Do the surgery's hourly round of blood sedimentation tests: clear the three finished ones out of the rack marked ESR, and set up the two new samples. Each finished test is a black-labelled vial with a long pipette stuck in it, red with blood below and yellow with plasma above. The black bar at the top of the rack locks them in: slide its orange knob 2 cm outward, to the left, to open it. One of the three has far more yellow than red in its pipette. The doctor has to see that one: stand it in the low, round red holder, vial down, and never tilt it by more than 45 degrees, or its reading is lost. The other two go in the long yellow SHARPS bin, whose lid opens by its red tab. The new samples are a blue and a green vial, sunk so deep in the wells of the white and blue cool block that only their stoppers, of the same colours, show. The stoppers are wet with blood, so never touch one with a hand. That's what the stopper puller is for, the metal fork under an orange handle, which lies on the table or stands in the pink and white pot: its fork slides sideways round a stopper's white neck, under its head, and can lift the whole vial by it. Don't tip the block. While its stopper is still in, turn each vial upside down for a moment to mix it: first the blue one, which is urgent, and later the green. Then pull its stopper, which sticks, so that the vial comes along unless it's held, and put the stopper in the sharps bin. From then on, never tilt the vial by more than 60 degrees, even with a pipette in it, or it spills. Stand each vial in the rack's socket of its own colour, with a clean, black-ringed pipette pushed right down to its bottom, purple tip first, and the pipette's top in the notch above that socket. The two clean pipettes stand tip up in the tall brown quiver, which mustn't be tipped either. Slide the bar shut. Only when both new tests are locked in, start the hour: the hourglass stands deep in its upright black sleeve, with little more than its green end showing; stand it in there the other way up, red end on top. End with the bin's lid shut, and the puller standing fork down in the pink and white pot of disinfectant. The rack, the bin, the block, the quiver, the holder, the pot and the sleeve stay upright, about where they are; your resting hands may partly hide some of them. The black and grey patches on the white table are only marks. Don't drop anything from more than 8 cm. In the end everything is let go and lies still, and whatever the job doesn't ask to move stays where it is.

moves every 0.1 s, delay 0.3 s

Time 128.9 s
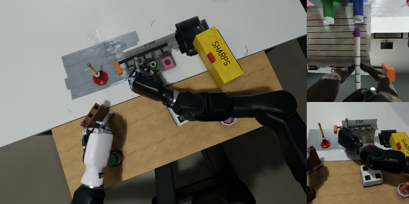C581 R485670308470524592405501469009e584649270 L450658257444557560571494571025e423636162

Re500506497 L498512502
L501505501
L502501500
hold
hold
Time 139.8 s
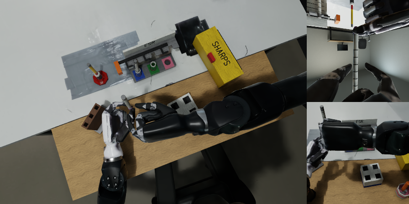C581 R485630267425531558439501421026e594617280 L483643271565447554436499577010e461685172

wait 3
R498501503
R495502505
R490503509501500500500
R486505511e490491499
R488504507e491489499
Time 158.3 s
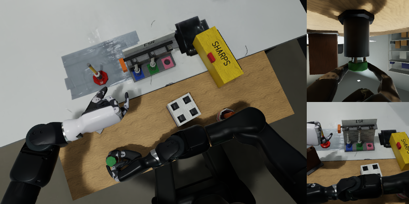C581 R461686231412532534465501406033e569657259 L470646281521554582597501475051e426608195

R496461505500500503490 L506464468502504499500
R495458505501500504490 L508468464501505500500
R495457505501501504490 L511468463501505500500
R496454505501501504490 L513470464501505500500
R496451504501500504490e494464514 L513473464501505500500
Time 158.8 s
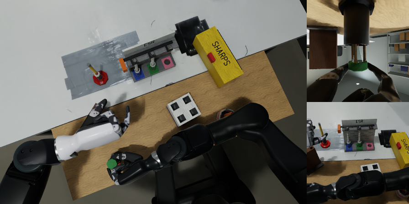C581 R463678230412536532466501406033e568651262 L473632267525554580595501470051e423602183

R498452508495500504490e499466515 L512478471501504500500
R499453512491500504490 L511481476
R504460520477502503490 L509487484
R507464525465503502490 L506491490501501500500
R509473528457504501490 L503496496e499503497
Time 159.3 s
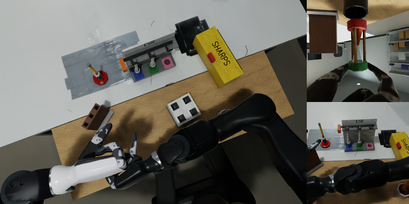C581 R463664230413539529466494406033e569643267 L480621251531554578593501463051e422597172

R509482530453505500490e522519500 L501499499
R509488527451505500490e518522496
R508492526453504499490 L500502500
R507494523452504500490
R507495520451504500490
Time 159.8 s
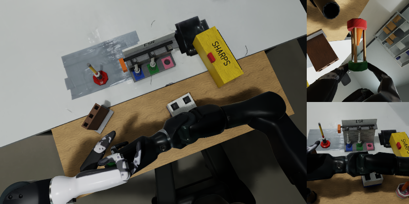C581 R468652235414551493464431437033e577649267 L481618249532553579592501462051e422596169

R508497517450503500490e510530483
R508499515451503500490e510528482
R508500515453503499490
R509499513452502499490
R510498513451502500490
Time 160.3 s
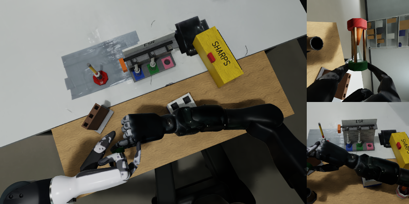C581 R473649243415530457461409514033e583663260 L481619249532553579592501462051e422596169

R511498513451503499490
R512498513452503499490
R514495512453502500490
R514492512461502500490
R514489511469502499490
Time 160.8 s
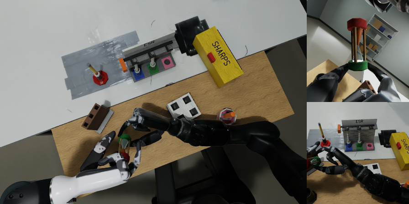C581 R478648249414489450460454579033e588677248 L481619249532553579592501462051e422596169

R511489509480502500490 L500501500
R509489507489502500490
R505493506495501500490
R502494505e502496507
R501496505e501495508
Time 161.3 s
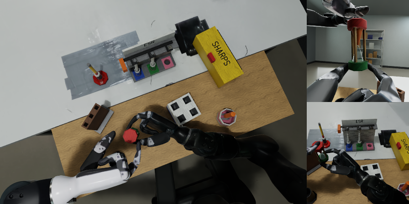C581 R483646253413468462461498592033e591684239 L481619249532553579592501462051e422596169

R500497505
R500495506
R500495505
R500497504
R500498504
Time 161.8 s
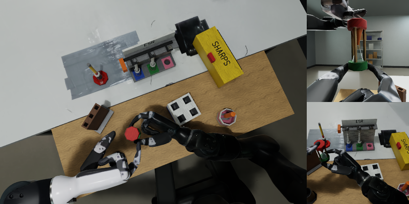C581 R483645253413467463461499592033e591684239 L481619249532553579592501462051e422596169

R500499502
hold
hold
hold
L502503501
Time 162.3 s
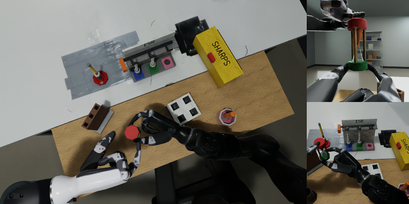C581 R483644254413467463461499592033e591684239 L481619249532553578592501462051e422597169

L504507502501500500500
L506515505502499501500
L507523507
L507522509
L506519511499500500500
L504510507500500500464
L502504503500500499464
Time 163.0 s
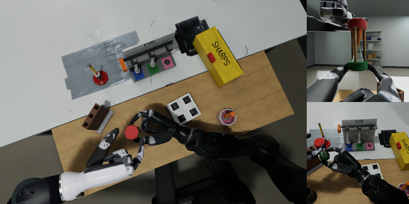C581 R483644254413467463461499592033e591684239 L483626252530552580593504463051e421599171

L500501501500500500486
L501501500500500500490
L501500500500500500490
L500500501500500500490
hold
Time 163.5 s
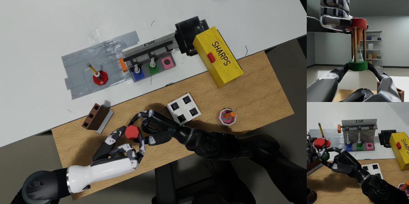C581 R483644254413467463461499592033e591684240 L484628254530552580593504463033e421600174

hold
hold
hold
R500500500500500500529
R500500500500500500529
R500500500500500500515
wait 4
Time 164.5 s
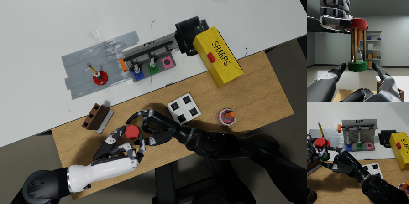C581 R484644254413467463461499592051e592684240 L484628254530552580593504463033e421600175

R506503502
R512505503
R522508508 L499501499
R530510512e534497509 L498502499
R539509514e543495510 L495507494500497500490
R544507511 L492512490500495500490
R551504509 L485519480499490499490
R556503510 L481523474498486499490
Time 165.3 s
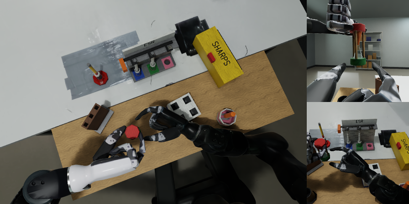C581 R494646258413466463462499592051e602683241 L484629254529551581593504465033e421601172

R553504510 L479525468497482499490
R548505509 L480524467498480499490
R534505506e537489498 L480525466498481498490
R523504504 L480527467497481498490
R512502501 L482527475496486498490
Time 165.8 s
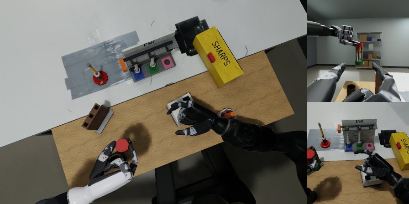C581 R516646261413467463461499592051e623680242 L475638242508551586599504489033e421601158

R505502499 L486524482497491498490
R502501498 L487523489498494499490
R501500498 L488526489497495499490
R501500498 L486534490497496499490
R501500498 L485541491497498498490
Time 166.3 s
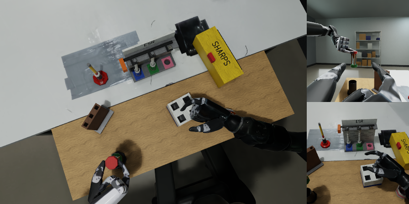C581 R522647263412468464462499593051e631677241 L468648233492551586600502509033e423602147

L487542494497498498490
L490539497497498498490
L497526498
L500516500
L501510500
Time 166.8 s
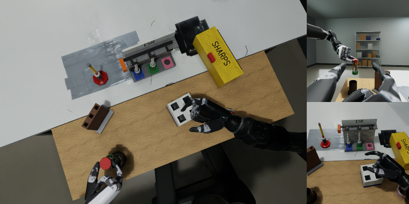C581 R522646263413468464462499592051e631677241 L462663231488553584599502512033e423612144

L501508500e503517492
L501504500e503514491
L500503498
L500502498
hold
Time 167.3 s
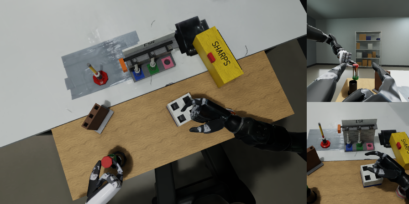C581 R522646263413468464462499592051e631677241 L462667231489552584599502512033e423619143

hold
hold
L502500499
L503501498
L505501496
L507501494e504508489
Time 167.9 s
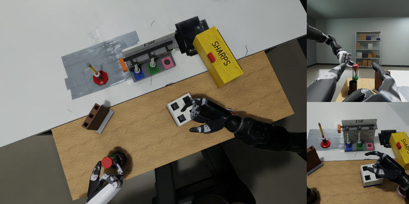C581 R522646263413468464462499592051e631677241 L462668231489553584599501512033e423621141

L505503494e505513488
L503507495
L502507497
L501505499
L500502500e504510494
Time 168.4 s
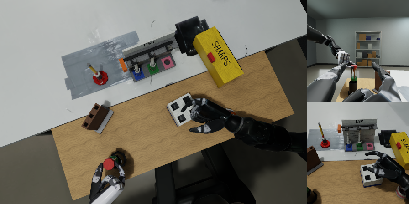C581 R522646263413468464462499592051e631677241 L463669229489552584599502512033e424624139

Le504508494
hold
hold
hold
hold
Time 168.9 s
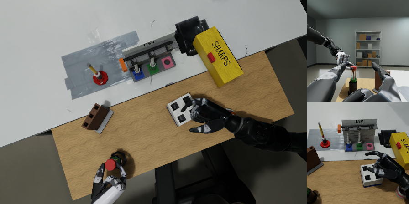C581 R522646263413468464462499592051e631677241 L464670229489553584599501512033e425627137

L500501499
L501503499
L501506499
L500507499e507518491
L500509499e509522489
L500510500
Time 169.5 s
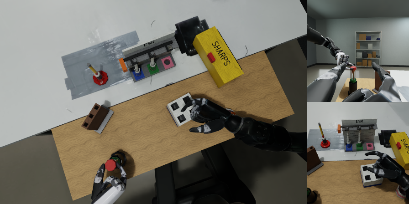C581 R522646263413468464462499592052e631677241 L464670229489552584599502512033e426629136

L500510500
L500507500
L500504500e506512495
Le505509495
hold
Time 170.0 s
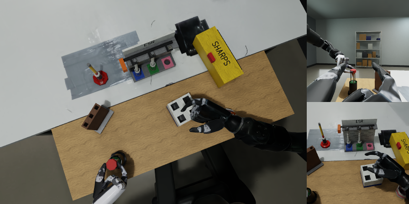C581 R522646263413468464462499592052e631677241 L464675229489552584599502512033e428635134

hold
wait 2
L500503500
L500506500
L500512500
L500517500e511523496
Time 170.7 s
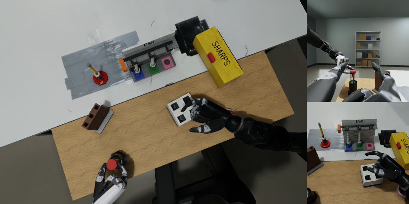C581 R522646263413468464462499592052e631677241 L464676228489553584599502512033e430639133

L499521501e513527496
L499522502
L499515501
L499509501
L500503501500499500531e506509498
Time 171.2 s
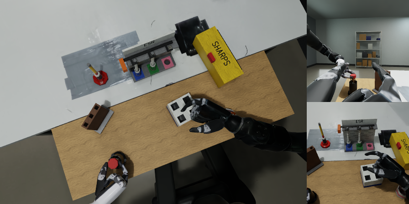C581 R522646263413468464462499592052e631677241 L463684228489553584599502512033e433646132

L500502501500499500531e505508497
L501500500500500499518
L501500499500500500505
hold
hold
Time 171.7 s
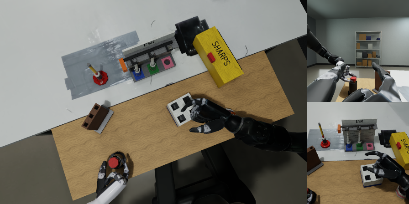C581 R522646263413468464462499592052e631677241 L463686229489553584599501513052e436650132

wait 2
L501499500
L500488498
L499477495
L493466493e493475489
L489461491e492468488
